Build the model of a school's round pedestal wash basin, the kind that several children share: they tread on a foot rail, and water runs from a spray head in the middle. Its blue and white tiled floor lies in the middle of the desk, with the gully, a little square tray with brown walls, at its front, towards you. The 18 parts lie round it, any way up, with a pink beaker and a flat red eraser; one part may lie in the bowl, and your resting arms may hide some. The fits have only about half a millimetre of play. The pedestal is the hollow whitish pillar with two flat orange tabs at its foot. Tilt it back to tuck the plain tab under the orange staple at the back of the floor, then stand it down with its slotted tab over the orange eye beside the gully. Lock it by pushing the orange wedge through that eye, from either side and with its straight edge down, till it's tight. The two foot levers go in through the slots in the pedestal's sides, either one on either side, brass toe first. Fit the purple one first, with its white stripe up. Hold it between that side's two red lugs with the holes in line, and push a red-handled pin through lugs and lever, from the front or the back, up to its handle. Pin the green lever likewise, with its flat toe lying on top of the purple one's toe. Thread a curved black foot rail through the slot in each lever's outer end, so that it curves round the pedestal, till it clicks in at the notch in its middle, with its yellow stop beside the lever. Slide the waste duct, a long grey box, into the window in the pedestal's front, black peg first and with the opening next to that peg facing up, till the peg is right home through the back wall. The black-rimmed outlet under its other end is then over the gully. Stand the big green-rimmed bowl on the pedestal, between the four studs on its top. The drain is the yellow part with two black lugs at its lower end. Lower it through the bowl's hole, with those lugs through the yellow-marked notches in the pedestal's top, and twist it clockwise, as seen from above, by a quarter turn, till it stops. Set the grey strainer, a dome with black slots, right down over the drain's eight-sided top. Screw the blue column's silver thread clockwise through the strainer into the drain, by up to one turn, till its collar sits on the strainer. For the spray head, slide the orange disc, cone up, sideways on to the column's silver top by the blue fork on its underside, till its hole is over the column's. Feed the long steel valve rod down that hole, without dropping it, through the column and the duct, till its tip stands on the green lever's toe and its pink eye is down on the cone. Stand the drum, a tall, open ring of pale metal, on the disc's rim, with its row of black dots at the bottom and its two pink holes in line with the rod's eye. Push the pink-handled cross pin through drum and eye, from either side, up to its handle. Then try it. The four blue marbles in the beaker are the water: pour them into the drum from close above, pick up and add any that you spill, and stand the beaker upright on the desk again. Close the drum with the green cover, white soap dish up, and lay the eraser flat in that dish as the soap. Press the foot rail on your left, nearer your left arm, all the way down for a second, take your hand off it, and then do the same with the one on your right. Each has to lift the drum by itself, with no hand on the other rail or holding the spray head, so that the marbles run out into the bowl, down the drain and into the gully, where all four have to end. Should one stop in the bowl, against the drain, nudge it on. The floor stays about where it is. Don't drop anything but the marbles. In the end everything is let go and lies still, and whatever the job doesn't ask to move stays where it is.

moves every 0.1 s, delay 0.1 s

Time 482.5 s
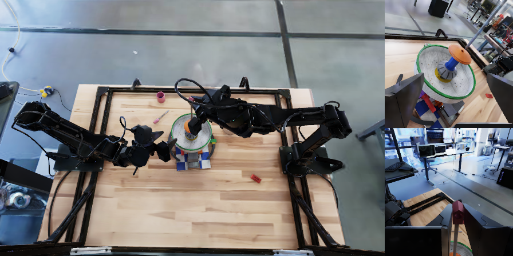C565 R500659349425526561563500578012 L482702335572535560569453445079

L503504500
L502504501502500501500
L501502500
hold
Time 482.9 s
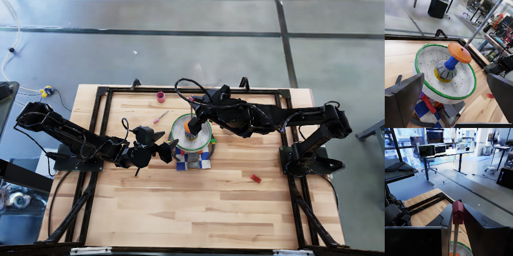C565 R500659349425526561563500578012 L483704335572534561569455444079

hold
hold
R500501501500501501490
R501503501
R501504501
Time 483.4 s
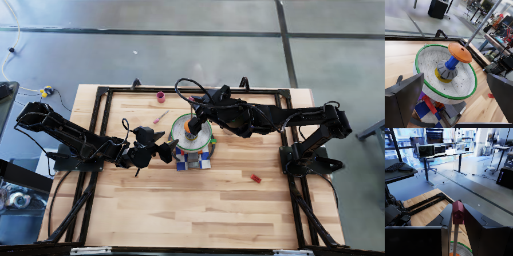C565 R501660349425525561563500577012 L483704335571534561570455444079

R501504501
R500504500
R500504500
R500505500
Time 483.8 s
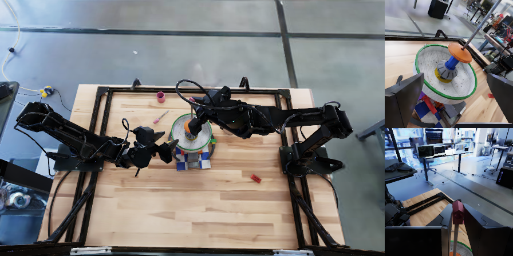C565 R501661349425525561563500577012 L483704335571534561570455444079

R500505500
R500505500
R500504500
R500505500
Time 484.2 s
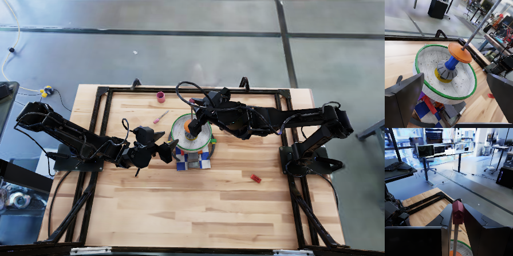C565 R501663349425525561563500577012 L483704335571534561570455444079

R500506500
R500505500
R500505500
R499505500
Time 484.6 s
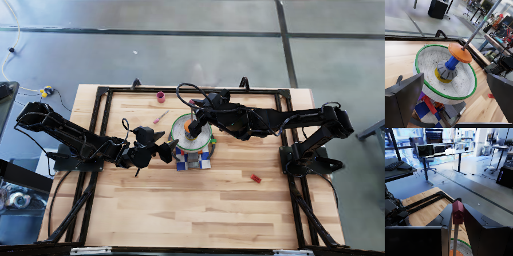C565 R501665349425525561563500577012 L483704335571534561570455444079

R500505500
R500506500
R500505500
R500504500
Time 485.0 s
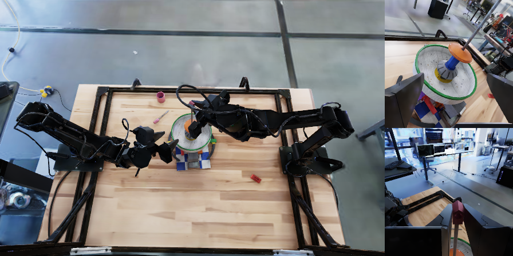C565 R501667349425525561563500577012 L483704335571534561570455444079

R500505500
R500506500
R500505500
R500505500
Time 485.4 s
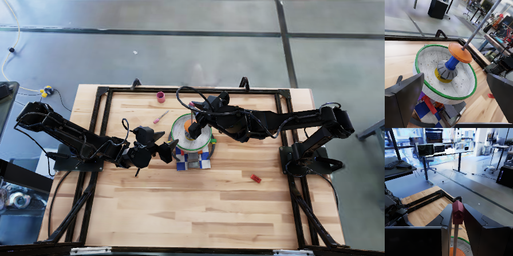C565 R501668349425525561563500577012 L483704335571534561570455444079

R500504500
R500505500
R500505500
R499506500
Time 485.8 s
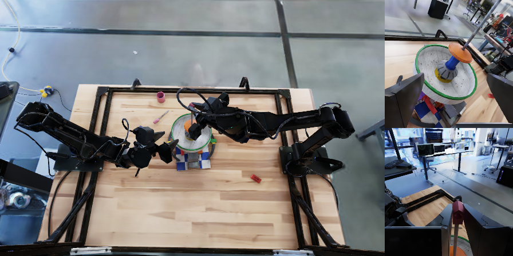C565 R501670349425525561563500577012 L483704335571534561570455444079

R500504500
R500505500
R500506500
R500506500
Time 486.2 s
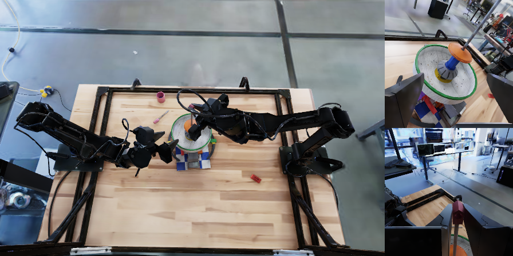C565 R501672349425525561563500577012 L483704335571534561570455444079

R500506500
R500505500
R500505500
R500506500
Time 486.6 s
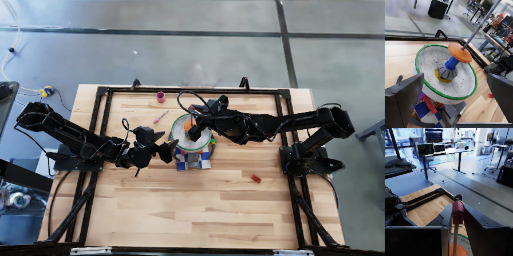C565 R501673349425525561563500577012 L483704335571534561570455444079

R500505500
R500505500
R500505500
R500506500
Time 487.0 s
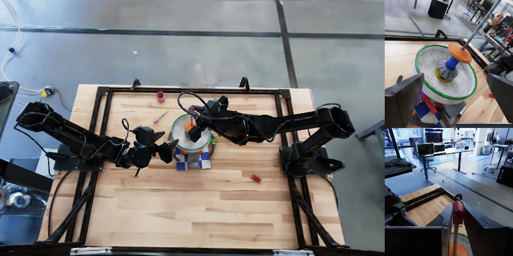C565 R501675349425525561563500577012 L483704335571534561570455444079

R500506500
R500505500
R500504500
R500505500
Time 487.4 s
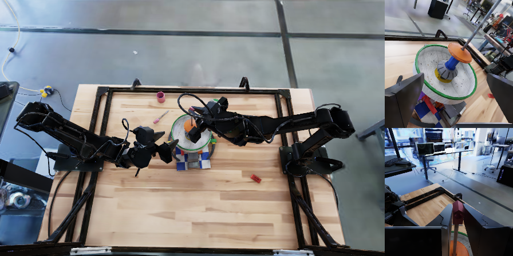C565 R501676349425525561563500577012 L483704335571534561570455444079

R500507500
R500507500
R499505501
R499504501
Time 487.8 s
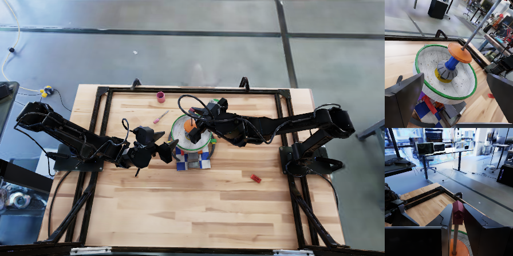C565 R501678349425525561563500577012 L483704335571534561570455444079

R500505500
R500506500
R500507499
R500505500
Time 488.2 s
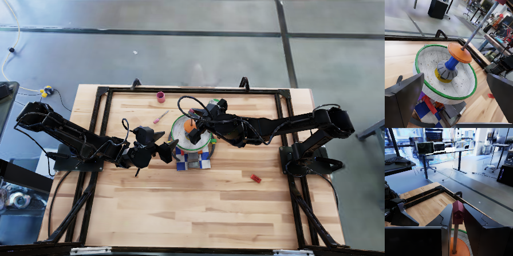C565 R501680349425525561563500577012 L483704335571534561570455444079

R500504501
R500504500
R500506500
R500506500
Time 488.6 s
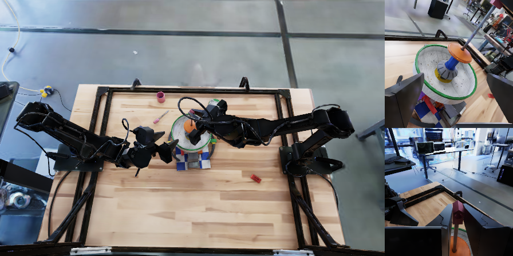C565 R501681349425525561563500577012 L483704335571534561570455444079

R500505500
R500505500
R500505500
R500506500
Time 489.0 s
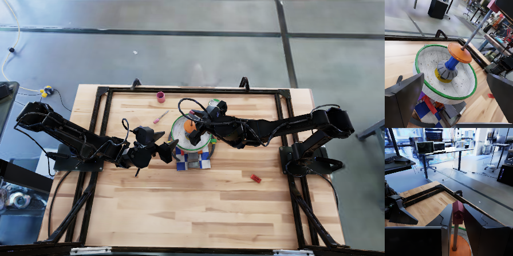C565 R501683349425525561563500577012 L483704335571534561570455444079

R500506500
R500504500
R499505500
R499507500
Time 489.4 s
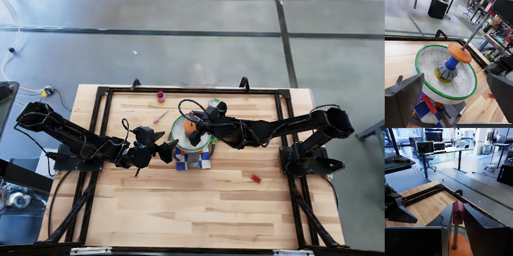C565 R501684349425525561563500577012 L483704335571534561570455444079

R500506500
R500506499
R500504500
R500504500
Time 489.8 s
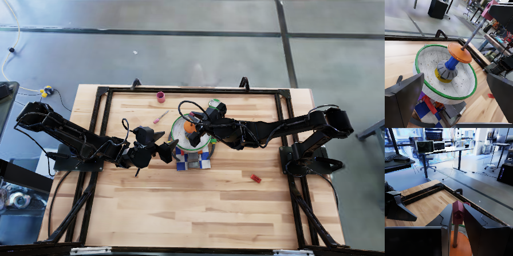C565 R501686349425525561563500577012 L483704335571534561570455444079

R500504500
R500506500
R500507500
R500504500
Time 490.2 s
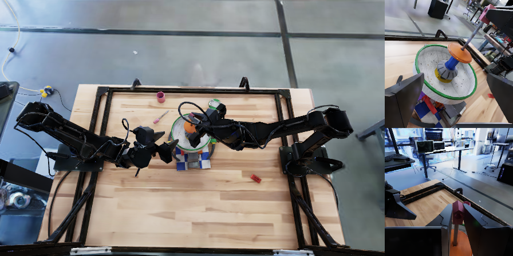C565 R501687349425525561563500577012 L483704335571534561570455444079

R500505500
R500504500
R500507499
R500506500
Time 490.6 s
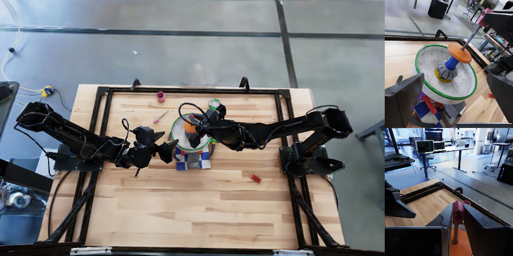C565 R501689349425525561563500577012 L483704335571534561570455444079

R500505501
R500505500
R500505500
R499506499
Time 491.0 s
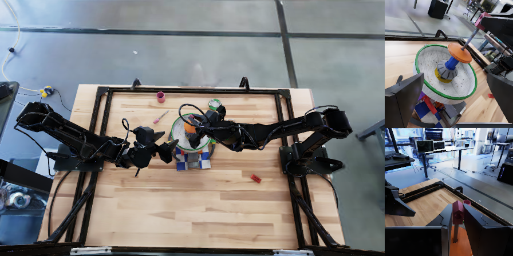C565 R501690349425525561563500577012 L483704335571534561570455444079

R500507500
R500505500
R500504500
R500504500
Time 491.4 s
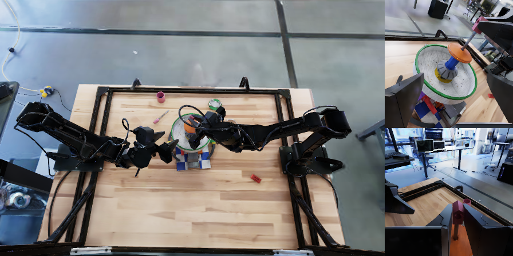C565 R501692349425525561563500577012 L483704335571534561570455444079

R500506500
R500506500
R500504500
R500504500
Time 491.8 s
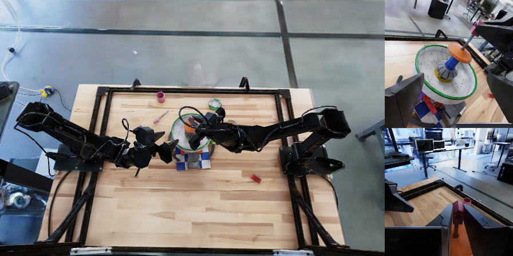C565 R501693349425525561563500577012 L483704335571534561570455444079

R500504500
R500506500
R500506500
R500504500
